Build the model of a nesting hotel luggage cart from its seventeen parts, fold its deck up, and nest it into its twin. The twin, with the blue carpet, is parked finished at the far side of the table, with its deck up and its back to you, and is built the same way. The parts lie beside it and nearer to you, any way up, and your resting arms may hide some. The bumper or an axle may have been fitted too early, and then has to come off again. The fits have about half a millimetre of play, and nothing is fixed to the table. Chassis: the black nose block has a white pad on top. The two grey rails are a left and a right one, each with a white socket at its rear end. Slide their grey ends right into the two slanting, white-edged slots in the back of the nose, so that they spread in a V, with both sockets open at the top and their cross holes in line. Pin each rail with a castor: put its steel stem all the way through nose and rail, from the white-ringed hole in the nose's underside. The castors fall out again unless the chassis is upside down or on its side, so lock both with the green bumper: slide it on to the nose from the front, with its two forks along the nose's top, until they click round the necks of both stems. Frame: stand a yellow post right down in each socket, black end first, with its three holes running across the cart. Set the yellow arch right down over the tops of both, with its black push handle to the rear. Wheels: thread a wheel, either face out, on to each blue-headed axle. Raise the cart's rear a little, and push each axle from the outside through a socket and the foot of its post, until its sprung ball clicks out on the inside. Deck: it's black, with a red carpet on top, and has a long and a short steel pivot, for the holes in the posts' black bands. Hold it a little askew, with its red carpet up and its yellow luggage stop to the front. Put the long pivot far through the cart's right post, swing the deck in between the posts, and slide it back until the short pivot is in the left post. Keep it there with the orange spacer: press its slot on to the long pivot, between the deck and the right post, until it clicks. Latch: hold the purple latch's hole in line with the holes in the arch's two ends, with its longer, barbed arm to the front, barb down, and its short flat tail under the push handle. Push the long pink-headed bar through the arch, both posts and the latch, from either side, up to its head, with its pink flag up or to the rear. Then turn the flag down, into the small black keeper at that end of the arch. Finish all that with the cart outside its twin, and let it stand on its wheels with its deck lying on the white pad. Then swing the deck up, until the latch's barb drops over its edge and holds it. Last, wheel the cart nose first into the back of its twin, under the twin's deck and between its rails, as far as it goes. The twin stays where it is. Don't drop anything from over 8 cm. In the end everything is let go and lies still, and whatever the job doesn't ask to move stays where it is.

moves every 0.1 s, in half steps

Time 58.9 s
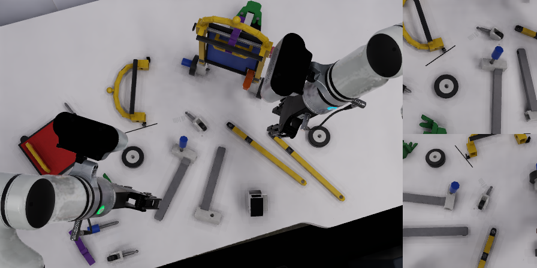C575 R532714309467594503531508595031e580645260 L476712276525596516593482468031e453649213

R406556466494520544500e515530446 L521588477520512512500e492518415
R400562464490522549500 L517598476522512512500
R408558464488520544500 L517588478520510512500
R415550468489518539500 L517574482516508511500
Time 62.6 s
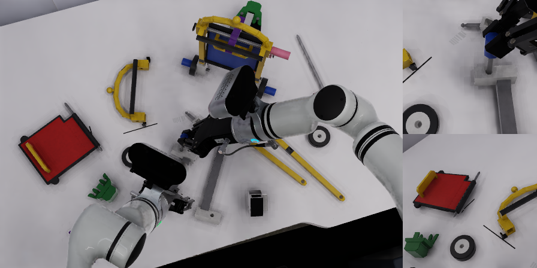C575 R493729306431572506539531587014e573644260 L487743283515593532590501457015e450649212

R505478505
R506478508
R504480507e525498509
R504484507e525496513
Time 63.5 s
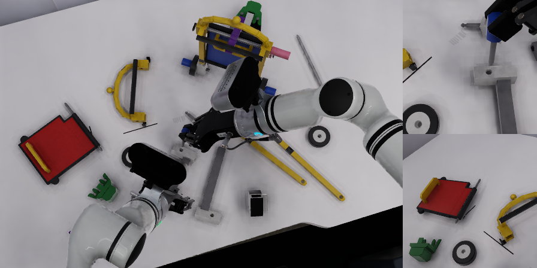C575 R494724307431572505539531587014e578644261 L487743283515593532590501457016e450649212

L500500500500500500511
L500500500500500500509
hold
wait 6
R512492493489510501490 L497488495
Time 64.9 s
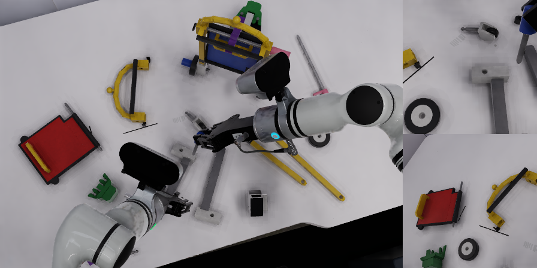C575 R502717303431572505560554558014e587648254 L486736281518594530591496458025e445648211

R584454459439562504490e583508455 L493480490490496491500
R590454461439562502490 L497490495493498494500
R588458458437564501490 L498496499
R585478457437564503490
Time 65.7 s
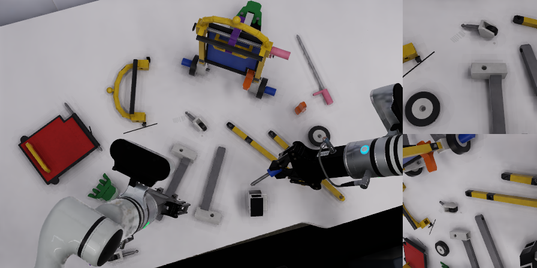C575 R535713287431572504553554434014e606649233 L486734279521594527591491459025e441645213

R583578455435566503490
R575580452434566505490
R572576456437564503490
R558564464448552502490e514494494
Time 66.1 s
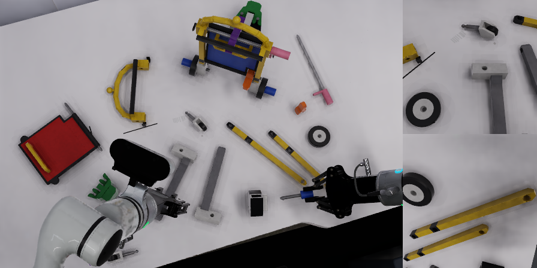C575 R551728279431572503513517402014e606649227 L486734280521594527591492459025e441645213

R545554473460540501490e515494504
R533544486477524502490
R519540491485514500490
R505536497494506500490
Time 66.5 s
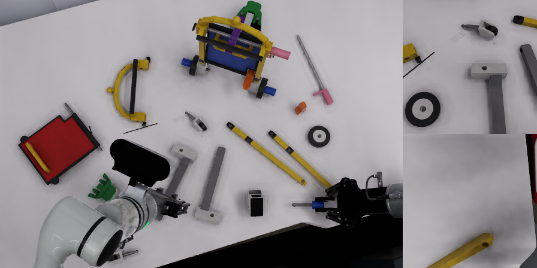C575 R557737276431572503497501400014e608649229 L486734279521594527591492459025e440645213

R499534498
R494518500 Le490494506
R496504501 Le492494506
hold
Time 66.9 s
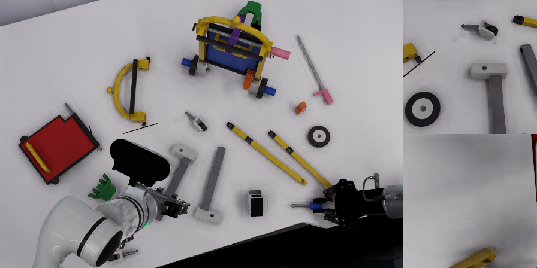C575 R557741276431572503497500400014e607649231 L486734280521594527591492459025e440644214

hold
hold
hold
R498502499
R498504499
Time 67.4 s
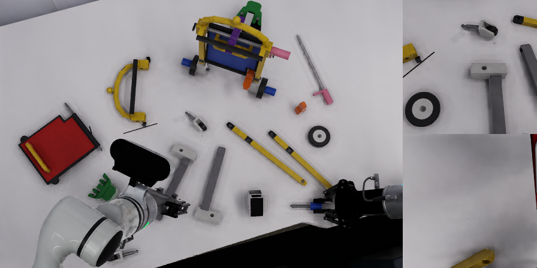C575 R557741276431572502497500400014e606649231 L486734279521594527591492459025e440644214

R498504501
R498506501
R498506501
R498504499
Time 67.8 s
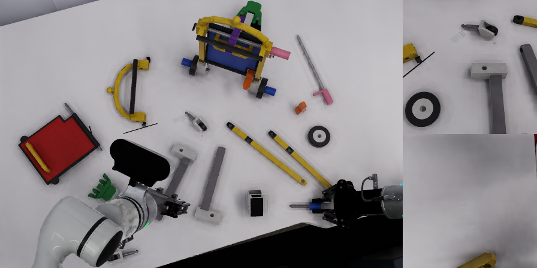C575 R556742276431572502497500400014e606649232 L486734279521594527591492459025e439644214

hold
hold
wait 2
R498500499500500500514
R500500500500500500509
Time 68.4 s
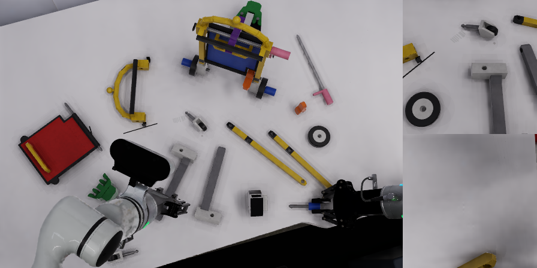C575 R556742276431572502497500400019e606649232 L486734279521594527591492459025e439644214

R500500500500500500507
hold
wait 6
R515486500
R527472499
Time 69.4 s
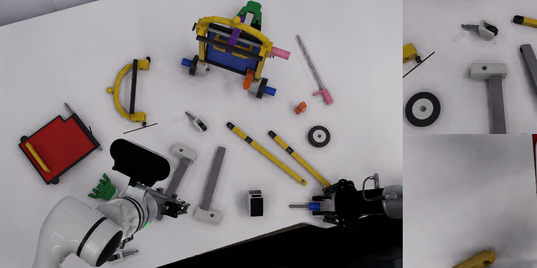C575 R557740276430572502497500400023e607649232 L486734279521594527591492459025e439644214

R520460510496504501509
R501454519491506502509
R455454542484512504507
R418458556478518506500
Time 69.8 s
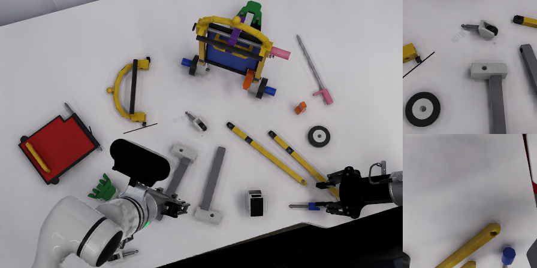C575 R554732282429571501487489401031e608648233 L486734279521594527591492459025e439644214

R388456568477518508500
R380458573476520504500
R375470577483526493500
R372480579492530485500
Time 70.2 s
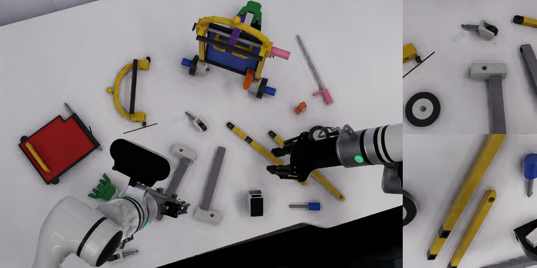C575 R532726297431573504467474409032e598650243 L486734279521594527591492459025e439644214

R370492578503534476500e432508527
R372502579512538466500e414502532
R384504574519534468500
R391502565520530472500
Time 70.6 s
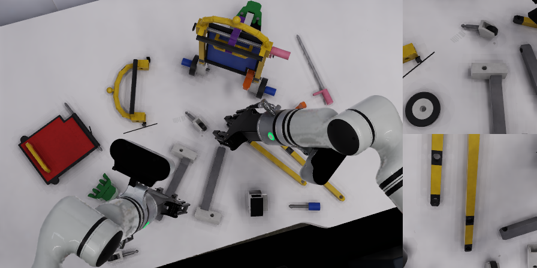C575 R510727312453585525437488423032e581650249 L486734279521594527591492459025e439644214

R418506540514522479500
R440498531514510485500
R478500519507504491500
R492498508
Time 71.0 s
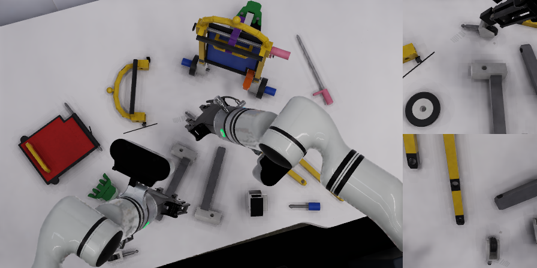C575 R500728317463586534430499428032e571646256 L486734279521594527591492459025e439644214

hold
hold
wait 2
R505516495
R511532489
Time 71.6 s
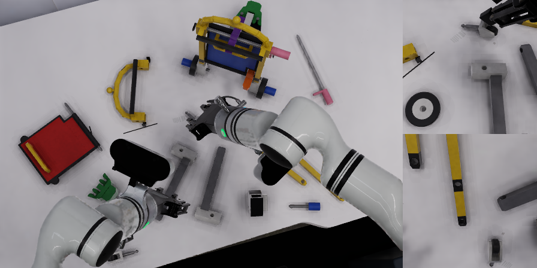C575 R500730317463586535430499428032e571646256 L486734279521594527591492459025e439644214

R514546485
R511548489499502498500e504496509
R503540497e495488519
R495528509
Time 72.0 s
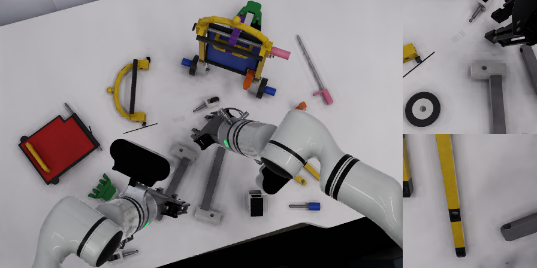C575 R502738316464587534430499429032e571645257 L486734279521594527591492459025e439644214

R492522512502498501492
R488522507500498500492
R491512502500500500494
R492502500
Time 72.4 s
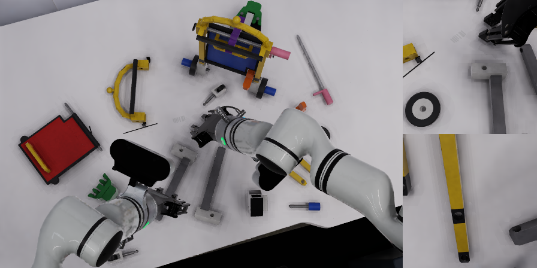C575 R501742317464587535430500429025e567643260 L486734279521594527591492459025e439644214

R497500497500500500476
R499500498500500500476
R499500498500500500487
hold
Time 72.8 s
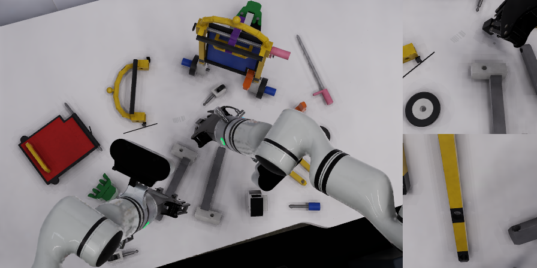C575 R501742317464587535430500429000e567643260 L486734279521594527591492459025e439644214

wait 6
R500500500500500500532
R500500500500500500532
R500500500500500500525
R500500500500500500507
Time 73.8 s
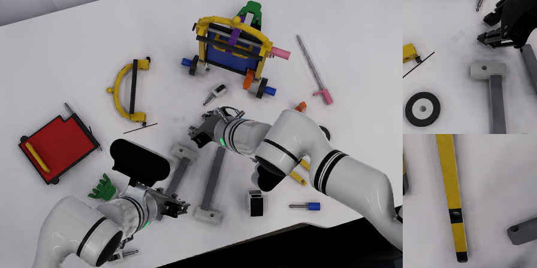C575 R501742317464587535430500429031e567643259 L486734279521594527591492459025e439644214

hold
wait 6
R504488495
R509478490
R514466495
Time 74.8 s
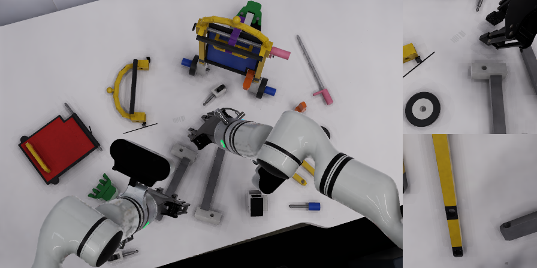C575 R501738315464587534430499428032e570644259 L486734279521594527591492459025e439644214

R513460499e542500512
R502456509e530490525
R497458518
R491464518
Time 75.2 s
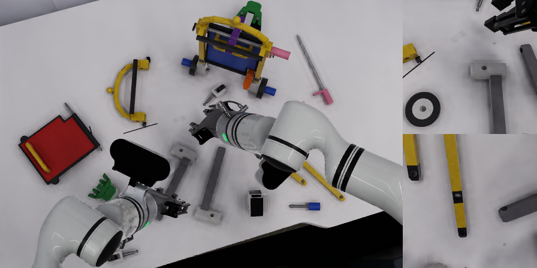C575 R501731317464587534430500429032e574643262 L486734279521594527591492459025e439644214

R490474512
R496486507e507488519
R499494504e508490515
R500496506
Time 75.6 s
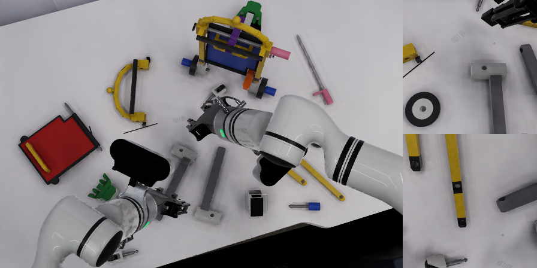C575 R500728317465587534430500429032e575642264 L486734279521594527591492459025e439644214

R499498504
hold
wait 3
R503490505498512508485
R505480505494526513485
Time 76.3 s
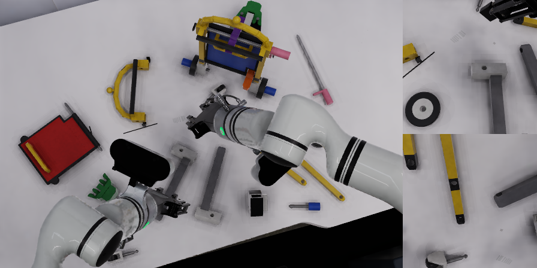C575 R500727318463586536426496433023e576642263 L486734279521594527591492459025e439644214

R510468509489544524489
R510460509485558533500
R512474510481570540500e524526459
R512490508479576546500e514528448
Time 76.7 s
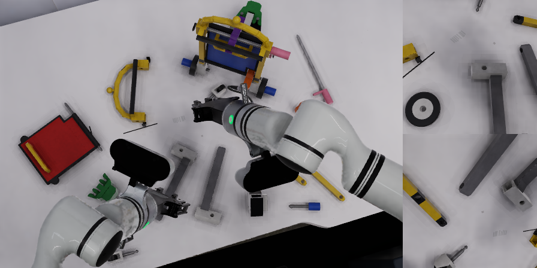C575 R502720321460581544409468474017e579647257 L486734279521594527591492459025e439644214

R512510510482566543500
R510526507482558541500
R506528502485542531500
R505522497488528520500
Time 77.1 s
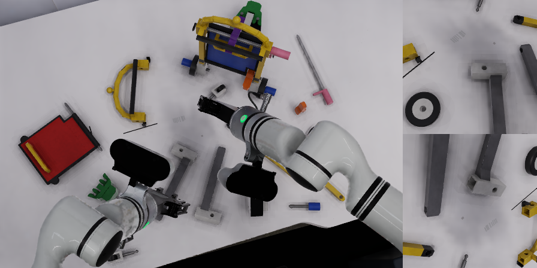C575 R504724323457575550418445513017e579651247 L486734279521594527591492459025e439644214

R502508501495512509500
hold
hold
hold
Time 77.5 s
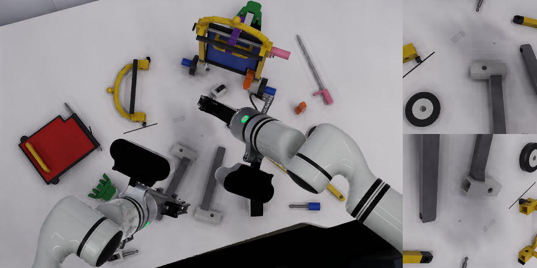C575 R504724323457575551419443516017e579651247 L486734279521594527591492459025e439644214

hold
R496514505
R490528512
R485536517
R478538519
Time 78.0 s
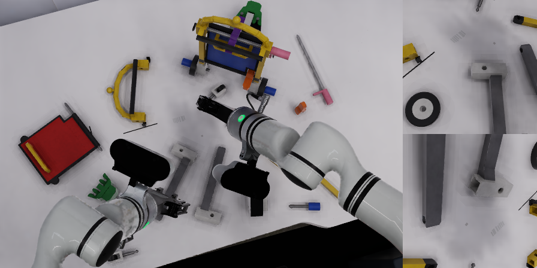C575 R503731325458575551419443516017e576649251 L486734279521594527591492459025e439644214

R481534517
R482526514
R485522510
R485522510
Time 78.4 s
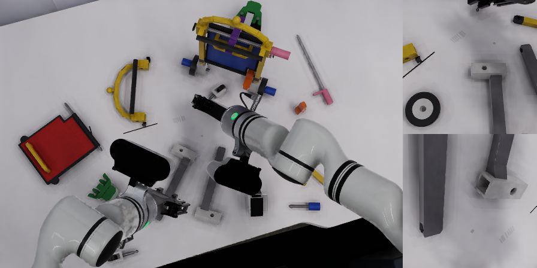C575 R501737328457575551420443517017e570645257 L486734279521594527591492459025e439644214

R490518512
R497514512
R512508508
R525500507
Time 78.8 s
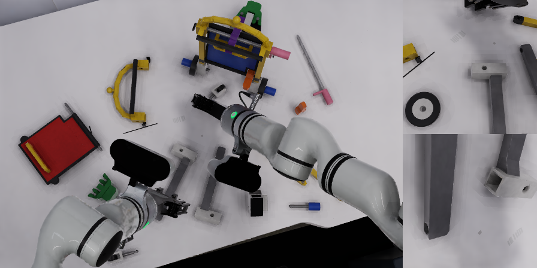C575 R501740329457575550419443515017e568643260 L486734279521594527591492459025e439644214

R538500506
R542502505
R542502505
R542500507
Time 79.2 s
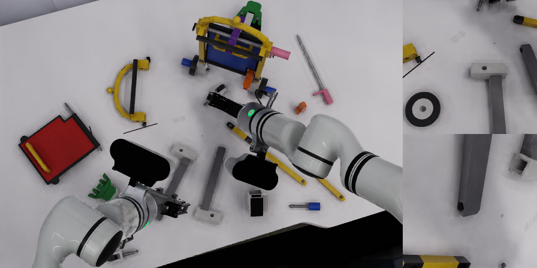C575 R509740330457575551419443515017e576644260 L486734279521594527591492459025e439644214

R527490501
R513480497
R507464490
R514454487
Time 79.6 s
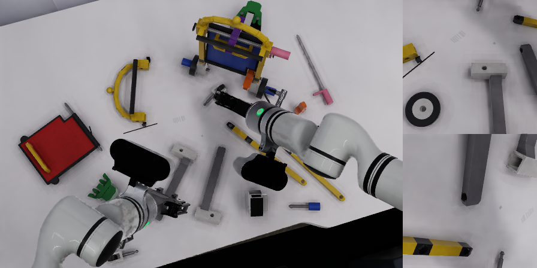C575 R512735329457575550419443515017e584645259 L486734279521594527591492459025e439644214

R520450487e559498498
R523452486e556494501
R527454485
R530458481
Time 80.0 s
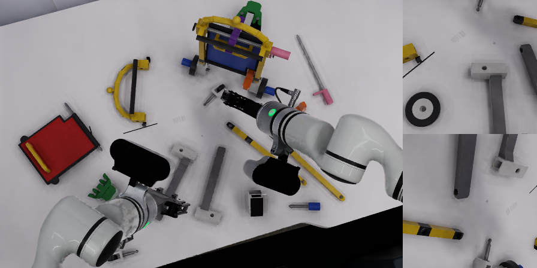C575 R515725325457575550419443515017e594645258 L486734279521594527591492459025e439644214

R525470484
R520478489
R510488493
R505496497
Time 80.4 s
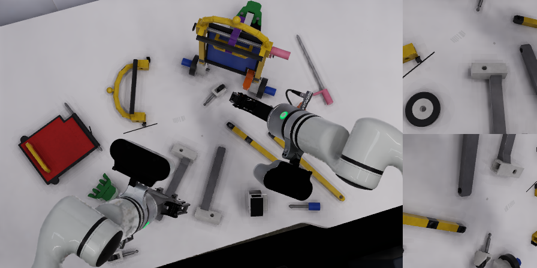C575 R519721323457575551419443516017e599644257 L486734279521594527591492459025e439644214

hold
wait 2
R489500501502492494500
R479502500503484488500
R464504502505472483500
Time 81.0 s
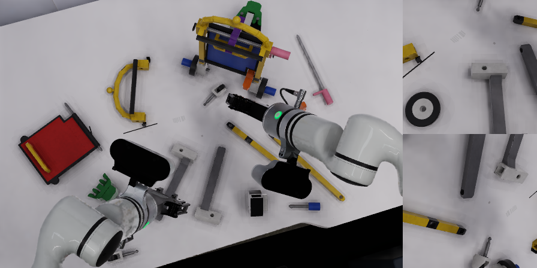C575 R516722323457577548415448508017e597643260 L486734279521594527591492459025e439644214

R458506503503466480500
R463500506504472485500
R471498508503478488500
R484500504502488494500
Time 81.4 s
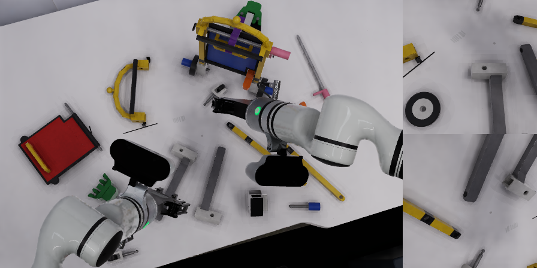C575 R510723323457580541410457491017e591638269 L486734279521594527591492459025e439644214

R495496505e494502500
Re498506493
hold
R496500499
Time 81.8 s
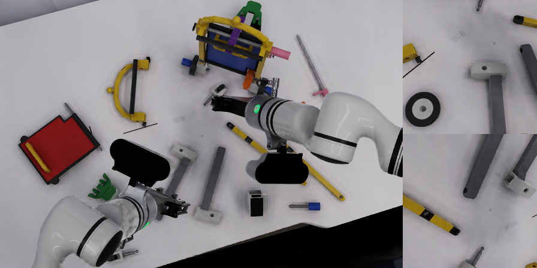C575 R510723324457580542410457490017e591638269 L486734279521594527591492459025e439644214

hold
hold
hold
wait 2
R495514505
